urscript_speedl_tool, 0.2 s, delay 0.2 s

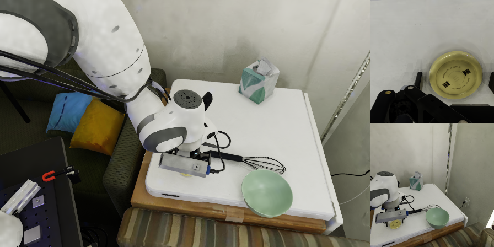R 8 734 456, 0 100 7, -97 -1 25, 88. Camera 739, 0 74 67, 100 0 0

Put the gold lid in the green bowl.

speedl(in_tool([0.000, 0.000, 0.000, 0.00, 0.00, 0.00]), a=5)
rq_move(0)
